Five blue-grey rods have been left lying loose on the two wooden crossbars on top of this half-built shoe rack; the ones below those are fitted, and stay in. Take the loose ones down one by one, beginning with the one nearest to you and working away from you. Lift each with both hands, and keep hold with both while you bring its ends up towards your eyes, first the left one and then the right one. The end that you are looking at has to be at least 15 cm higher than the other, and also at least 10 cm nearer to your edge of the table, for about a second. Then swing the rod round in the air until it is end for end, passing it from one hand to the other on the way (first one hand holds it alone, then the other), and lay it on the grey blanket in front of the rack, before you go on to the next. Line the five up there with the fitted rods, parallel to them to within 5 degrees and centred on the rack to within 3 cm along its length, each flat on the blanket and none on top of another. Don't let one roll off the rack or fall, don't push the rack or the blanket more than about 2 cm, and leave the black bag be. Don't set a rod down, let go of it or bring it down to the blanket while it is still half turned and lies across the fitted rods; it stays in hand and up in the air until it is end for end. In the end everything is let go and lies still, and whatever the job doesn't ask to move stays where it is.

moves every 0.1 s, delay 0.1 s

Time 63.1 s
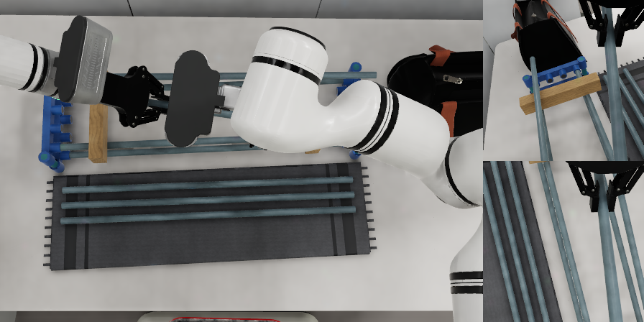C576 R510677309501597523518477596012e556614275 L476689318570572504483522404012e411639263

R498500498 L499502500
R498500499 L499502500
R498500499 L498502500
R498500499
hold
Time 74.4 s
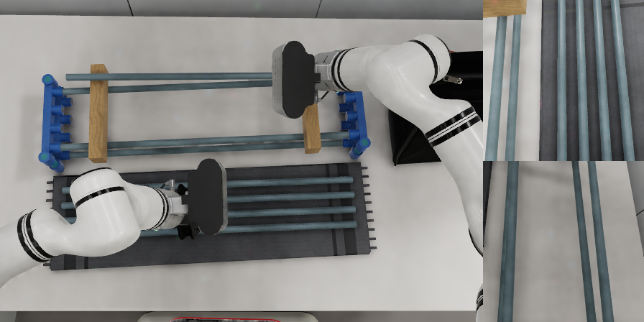C576 R519708340462586534499463593020e577639265 L486721284528595513503513401021e416656253

R493501500 L487471556510502497500e494487509
R494501500 L486480561509500498500e499490509
R494500501 L489486560507500498500
R495500501 L490490563507501497500
R495501500 L491493565507501497500
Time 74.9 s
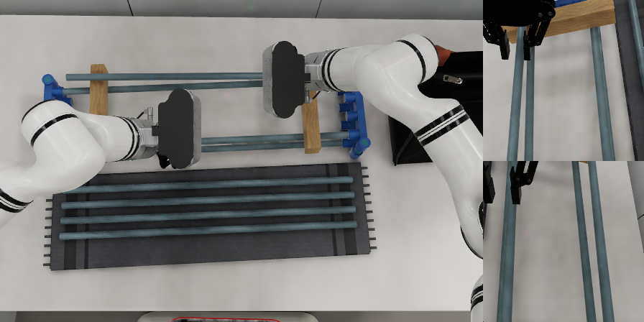C576 R516709340462586534499463593020e575639266 L480710314534590527501529404021e414649258

R496501500 L492497556506500498500
R497500500 L495498549505500498500
R498500500 L498499533503500498500
L501499521e512498506
L502500509e508501503
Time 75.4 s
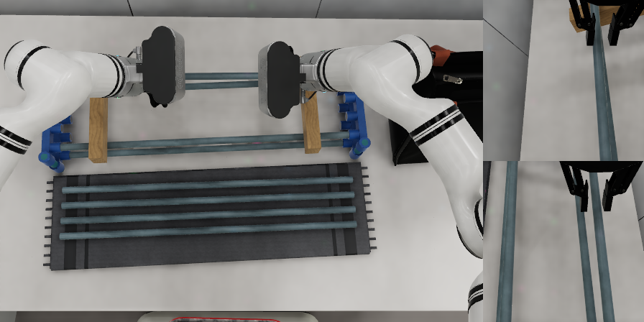C576 R515709340462586534499463593020e574640266 L476709338536587534501536407021e419644264

L502500502
hold
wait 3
R499504502 L500505502
R499509504 L500510503
R500512504 L500513504
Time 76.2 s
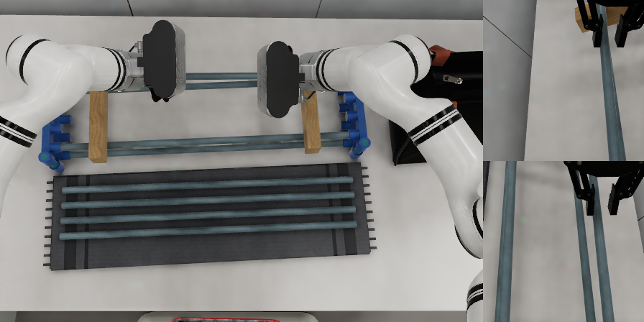C576 R514710341462586534499463593020e573640266 L477710340537586534501536407021e422644265

R499513504 L500513505
R499511504 L501511505
R498509503 L502509504
R498506502 L502506502
R498503501 L501503501
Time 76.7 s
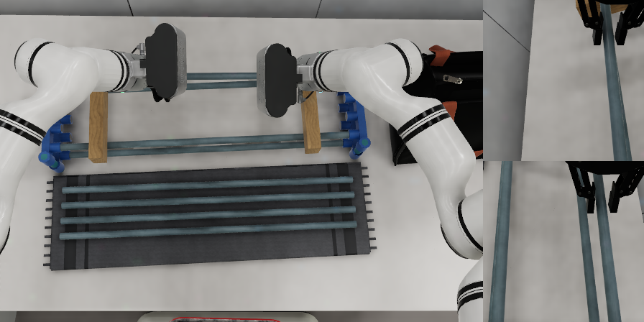C576 R515716343463586534499463593020e570641266 L476716343537586534501537407021e425645265

R499501501500500501480 L501501501501500499480
R500500501500500501480 L501500501501500500480
R500500500500500500488 L500501500500500500489
R500500500500500500488 L500501500500500500489
R500500500500500500488 L500501500500500500489
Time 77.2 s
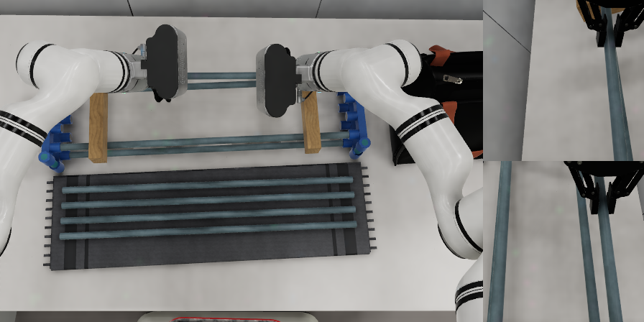C576 R514717343462586534499463593012e569641267 L477716343537586535501537407012e425645265

R500491499 L500492499
R500482498 L500483498
R498469490499498503490 L498465488499499503490
R497460482498496506490 L496453478498497506490
R496462475496494509490 L496450468497495509490
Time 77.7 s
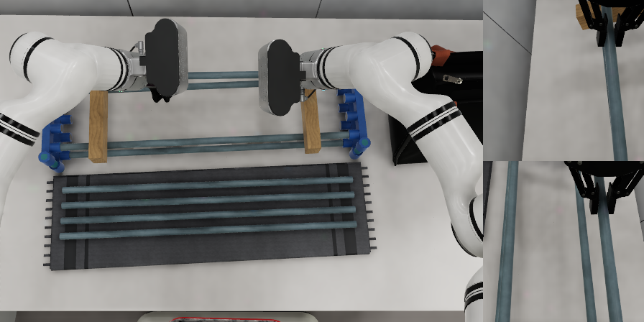C576 R514708340460586532498464593012e573639266 L476707339534588534503535406012e423642266

R495468470494492511490 L496453460495492511490
R493474466493490513490 L496457456494491512490
R493476464492490513490 L497458454494491513490e520476516
R493481469492491512490 L498464460494492512490e526475515
R494486475492491510490e497503500 L500470467494493511490
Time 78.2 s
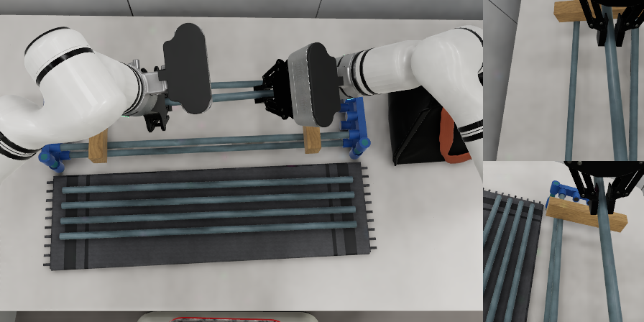C576 R510694324439578515488473596012e582638263 L474685317511596528513526404012e425631271

R496490483494494507490e495502502 L501479479495495507490
R497493490496496504490 L500485487497497505490
R499496496 L500493494e501486502
R500498499 L500497499e496490501
L500498501
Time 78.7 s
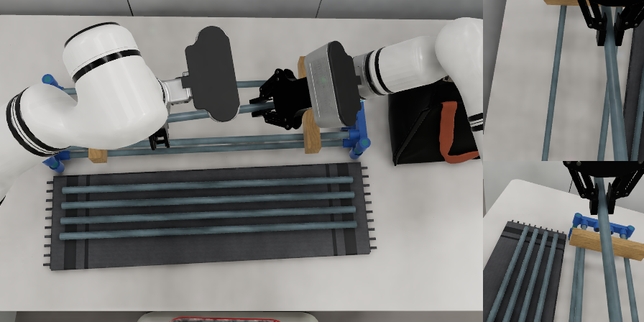C576 R508690318431572504483478596012e581638264 L474677309499597523518522404012e433622275

hold
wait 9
R501499499501502497490 L499502501501502497490
R502498498502504495490 L499503502501504495490
R504495496503508490490 L498507505502508489490
R505492494504511485490 L497510507503511485490e455518482
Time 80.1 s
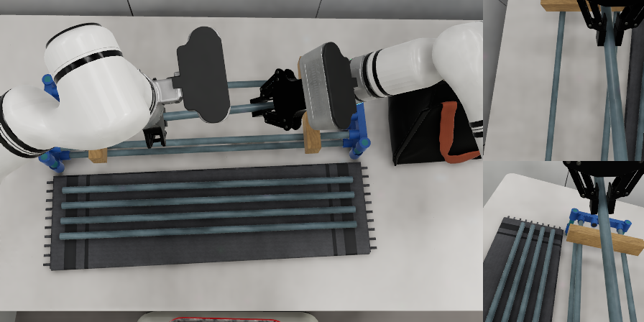C576 R509688317436576508487479597012e582637263 L474678310505597524513523404012e427624273

R505489493504511483490 L497513508502511482490e454522477
R503487493504511483490 L498512508502512481490
R501487492503512482490 L499513508501512481490
R500487492502511482490 L500514507499511482490
R499487492501511481490 L502514507498511482490
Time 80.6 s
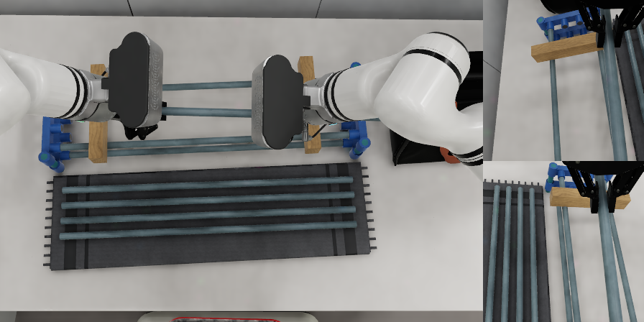C576 R511684313462590521502478598012e582629267 L473683314537590522498525403012e410634264

R498487491500511481490 L503514507497511482490
R496488492499509484490 L503513505496510484490
R495490493499508486490 L503511504495509486490
R496493495499506490490 L503508502496506491490
R497496496499503493490 L502506500497503495490
